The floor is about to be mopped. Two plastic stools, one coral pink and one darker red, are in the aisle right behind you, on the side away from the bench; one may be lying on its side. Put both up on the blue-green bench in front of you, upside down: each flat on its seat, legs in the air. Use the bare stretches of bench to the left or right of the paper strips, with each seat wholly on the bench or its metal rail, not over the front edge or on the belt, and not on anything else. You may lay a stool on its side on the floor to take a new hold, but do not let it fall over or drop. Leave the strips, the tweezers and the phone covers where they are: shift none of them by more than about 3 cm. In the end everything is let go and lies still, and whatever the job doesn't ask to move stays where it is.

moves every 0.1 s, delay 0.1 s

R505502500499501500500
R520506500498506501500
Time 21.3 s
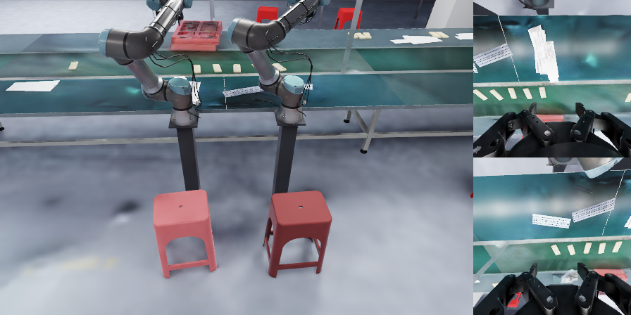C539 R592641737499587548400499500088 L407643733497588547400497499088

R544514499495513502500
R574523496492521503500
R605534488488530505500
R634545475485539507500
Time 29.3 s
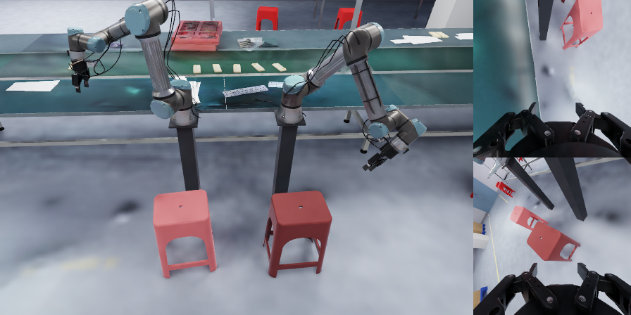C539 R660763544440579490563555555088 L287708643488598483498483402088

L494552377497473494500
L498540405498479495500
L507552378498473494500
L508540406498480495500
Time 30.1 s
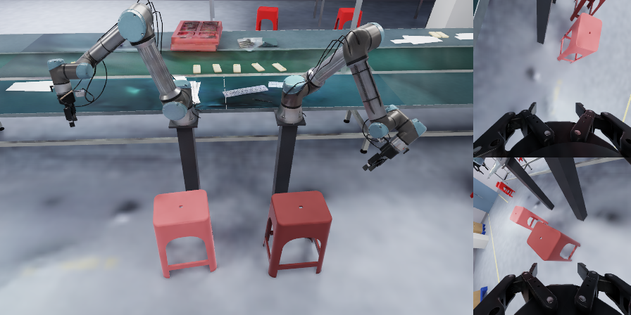C539 R660763544440579490563555555088 L291730592505598479534478408088

L542549394500476494500
L557555385500473493500
L544541417500480495500
L558547408500477494500
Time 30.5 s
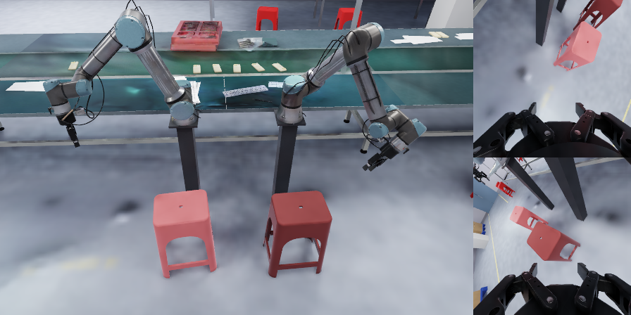C539 R660763544440579490563555555088 L303743565515597481551476418088

L571552403501475494500
L560543422501480495500
L571547419501478494500
L577548423501478494500
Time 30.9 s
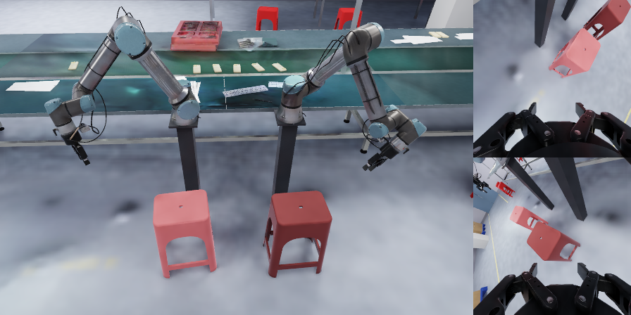C539 R660763544440579490563555555088 L318753545523596485564474428088

L585550424502477494500
L588549429502477494500
L584545438502478495500
L575539450502481496500
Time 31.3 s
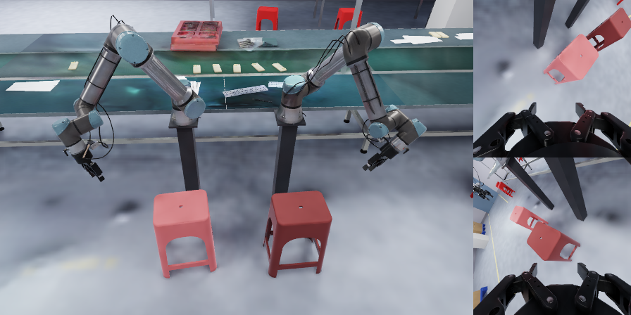C539 R660763544440579490563555555088 L338765528530595492575471441088

L561531462501485497500
L545523474501489498500
L529515483500493499500
L516509491500496499500
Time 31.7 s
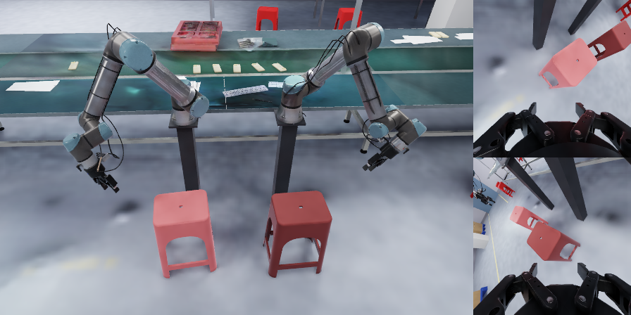C539 R660763544440579490563555555088 L352772519533594497581470450088

L508505495
L504503498
L502501499
hold
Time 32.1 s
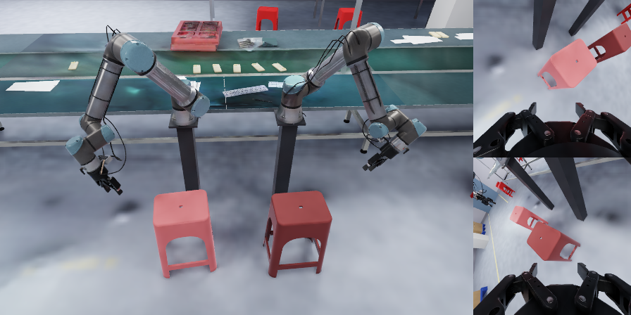C539 R660763544440579490563555555088 L354773518533594497582470451088

hold
hold
R497505501499502499470 L501505503501501500470
R494510503499504499470 L501509506502502499470
R491515505498506498470 L501513509502503499470
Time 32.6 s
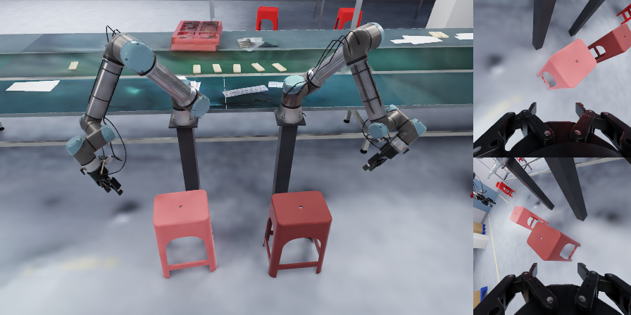C539 R660763544440579490564555554088 L355774518533594497582470451088

R489518507498507498490 L501516512503504499490
R488520508498508498480 L501518514503504499481
R488521508497508498495 L501518515503504499495
R488522508497508498500 L501519515503504499500
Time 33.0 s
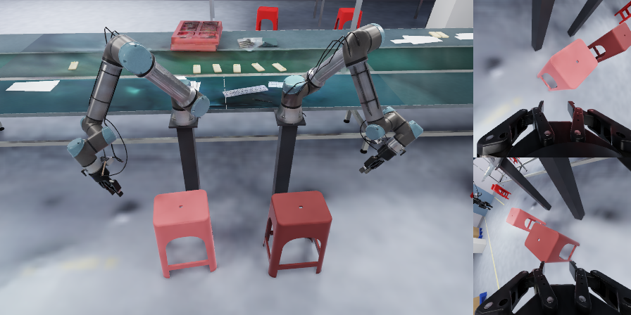C539 R658767545441580492568555549058 L355777521534594499580470448058

R490517506498506498500 L501515512502503500500
R490517507498506498500 L501514512502503500500
R489517507498506498500 L501514512502503500500
R488518508498507498500 L502516514503503499500
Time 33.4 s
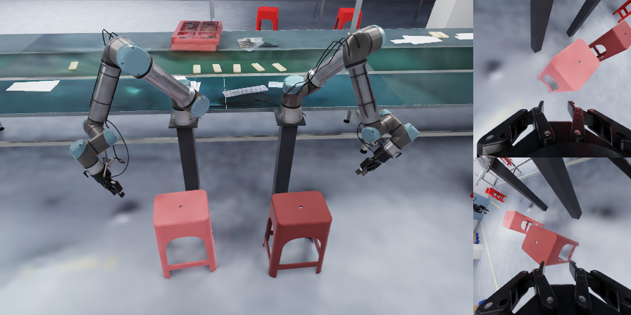C539 R655771547442581494571554544058 L355781524535594499579471446058

R487519509498508498500 L502517515503504499500
R487520509498508498500 L502518515503504499500
R487520509498508497500 L502518515503504499500
R487520510498508497500 L502518515503504499500
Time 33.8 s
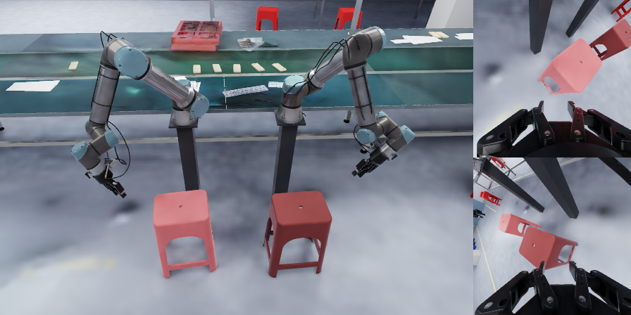C539 R652776549443582496575554539058 L356785527535594501577471443058

R489516508498506498500 L501514512502503499500
R489516508498507498500 L502514513502503499500
R489516509498507498500 L502514513502503499500
R488517509498508498500 L502515514503504499500
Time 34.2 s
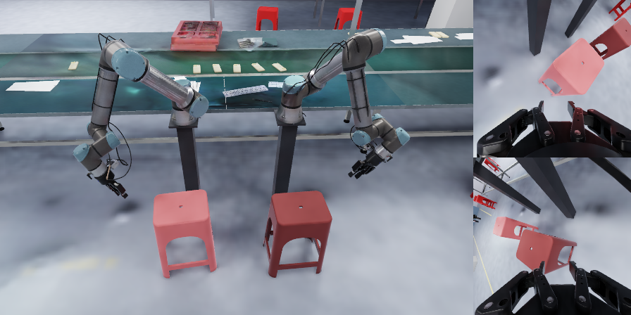C539 R649780551445583498578553534058 L356789530536593501575472440058

R487518510498508498500 L503516515503504499500
R486519511498508498500 L503517516503504499500
R486519511498508498500 L503517516503504499500
R486519511498508498500 L503517516503504499500
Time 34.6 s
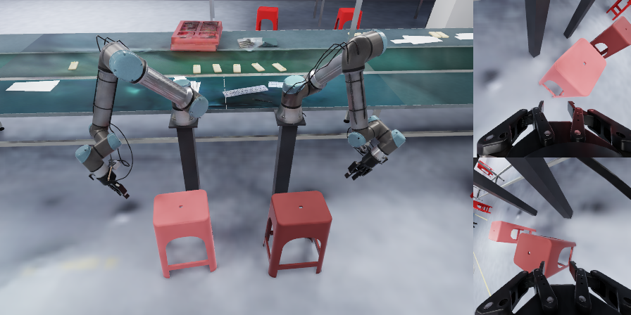C539 R646784553446584500581552527058 L357793533537593502573472438058

R489515509499507499500 L502514513503503500500
R489515509499507499500 L502514513503504500500
R489515510499507498500 L502514513503504500500
R488516511499507498500 L503515515503504500500
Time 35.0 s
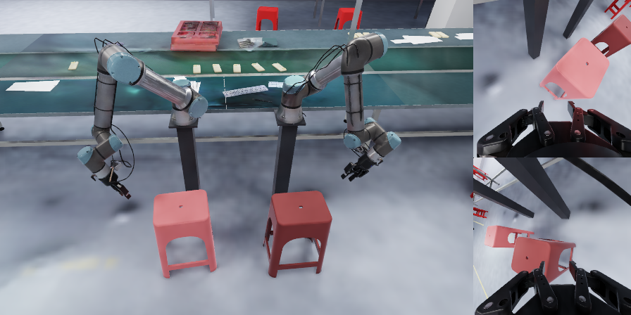C539 R644788555447585502583551522058 L358796536538593503571474435058

R487517512498508498500 L503516516503504499500
R486518512498508498500 L504517516503504499500
R486518512498509498500 L504517516503504499500
R486518512498509498500 L504517516503504499500
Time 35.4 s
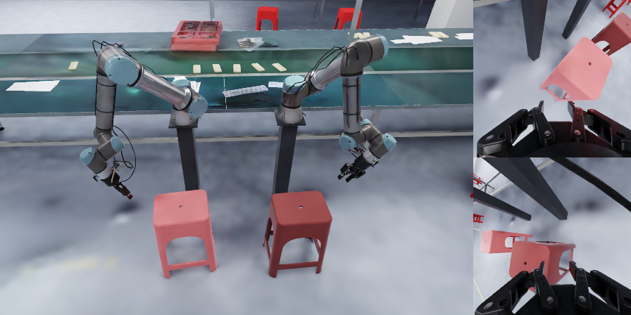C539 R640791557449586504585550516058 L358800540538592504569475432058

R486518512498509498500 L504517517503504499500
R486518513498509498500 L504517517503504500500
R486517513498509498500 L504517517503504500500
R485517513499509498500 L504517517503504500500
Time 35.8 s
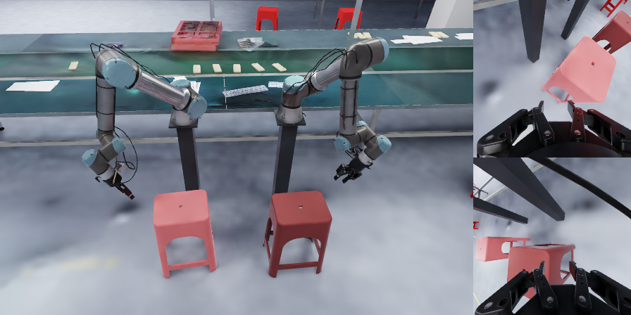C539 R637796560451587506587549508058 L359804543539592505567476429058

R485517513499509498500 L504517517503505500500
R485517514499509498500 L504518517503505499500
R486517513499508499500 L504517517503504499500
R487516513498508499500 L504517517503504499500
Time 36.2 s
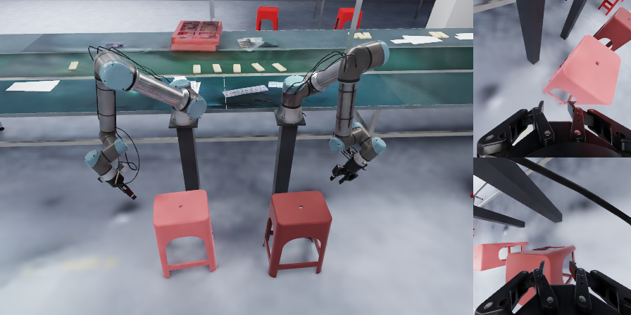C539 R634799563453588509588547502058 L360808547540592506564477426058

R487516513498508499500 L504517517503504500500
R486516514498509498500 L505517517504504500500
R486516514499509498500 L505517517504505500500
R486517514499509498500 L505517517504505500500
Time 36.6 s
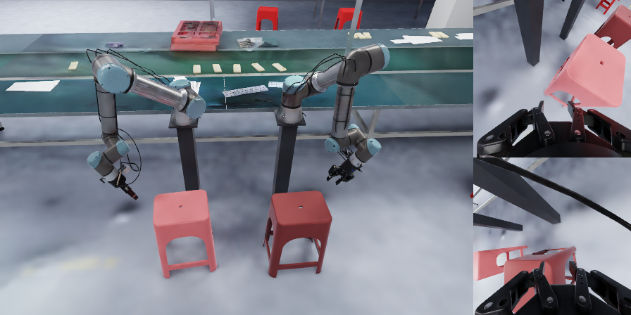C539 R630803566455588511589546495058 L361812551540591507561479424058

R486517514499509498500 L505517518503505500500
R487515513499509499500 L504516516503504500500
R487515513499509499500 L505516516503504500500
R487515514499509499500 L505516516503504500500
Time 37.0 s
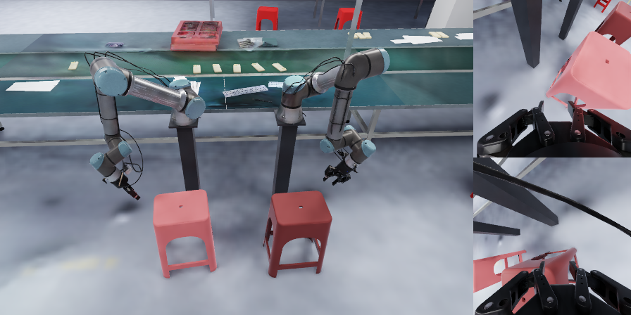C539 R627807569457589513589545488058 L362816555540591508559481421058

R487515514499509499500 L505517517503504500500
R486515515499509498500 L505517518503504500500
R486516515499509498500 L505517518504504500500
R486516515499509498500 L506517518504505500500
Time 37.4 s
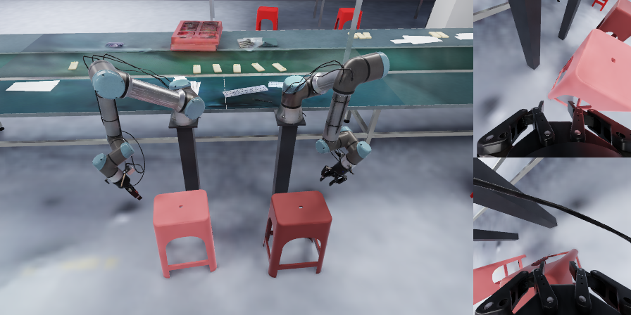C539 R624810572459590516588544481058 L364820559541591509556483419058

R488514513499509499500 L505515516503504500500
R488514514499509499500 L505516516503504500500
R487514514499509499500 L505516516503504500500
R487514515499509499500 L505516517504504500500
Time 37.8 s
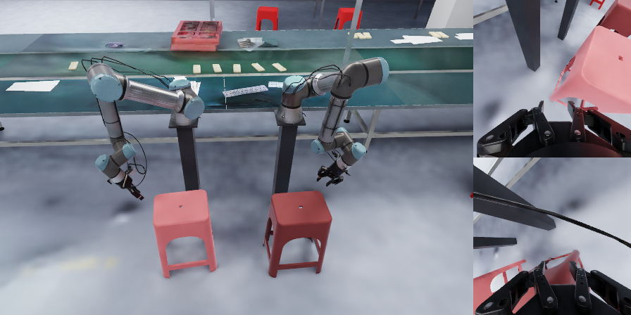C539 R621814575461590518587542474058 L365824562541591510553485417058

R486514515500509499500 L506517517504504500500
R486515516500509499500 L506517517504505500500
R486515516500510499500 L506517518504505500500
R488513514500509499500 L506515516503504500500
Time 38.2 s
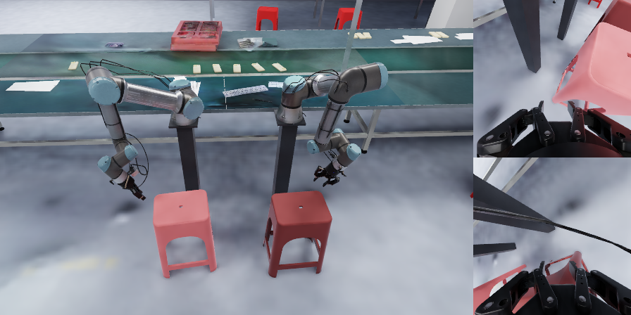C539 R618817579464591520585541467058 L366828566542590511550488415058

R488513514500509499500 L506515516503504500500
R488513515500509499500 L506515516503504501500
R488514516500509499500 L506516516504504501500
R487515516500509499500 L506517517504504501500
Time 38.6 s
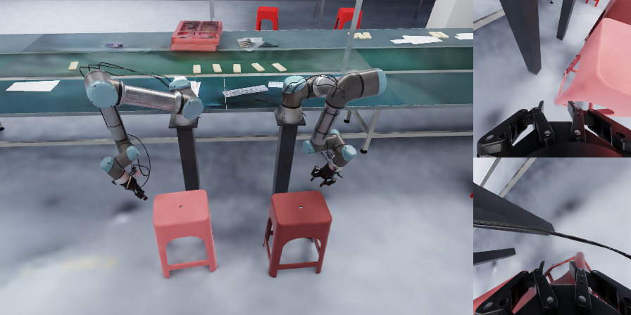C539 R615820582466591523583541461058 L368832570542590512548490413058

R487515517500509500500 L506517517504504501500
R487515517500509500500 L506517518504504501500
R488513515500508500500 L506515516504504500500
R489513515500509499500 L506515516504504501500
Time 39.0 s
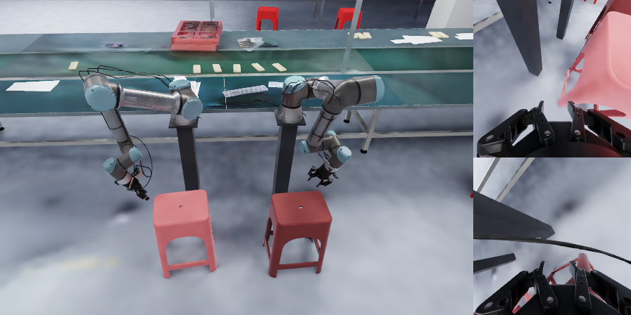C539 R611824585468591525580540455058 L369836574541590514545493411058

R489514514500509499500 L506516516504504501500
R489514515500509499500 L506516517504504501500
R489515515500509499500 L507517517504504501500
R489515515501510499500 L507517517504504501500
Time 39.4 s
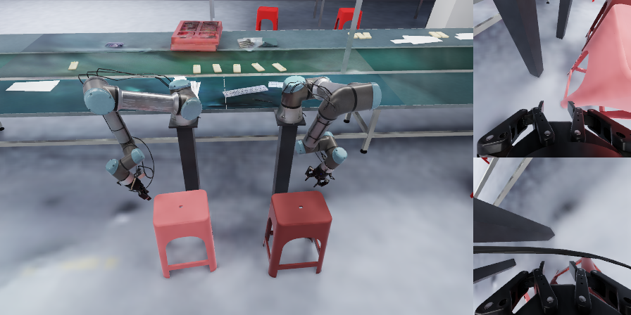C539 R609827588471592527577540449058 L370840577541590515542496409058

R489516515501510499500 L507517517504505501500
R490514514501509499500 L507515516503504501500
R491514513500509499500 L507515515504504501500
R491515512500509499500 L507515515504504501500
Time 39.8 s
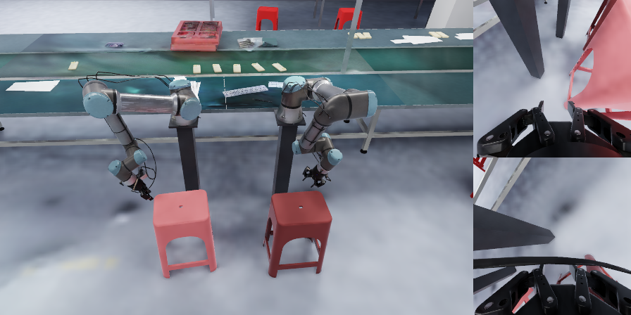C539 R606831592474592530573539444058 L372844581541590516539499408058

R491515511500509499500 L508516515504504501500
R491516510500509499500 L508517516504504502500
R491517510500509499500 L508518516504504502500
R491517510500509499500 L508518516504504502500
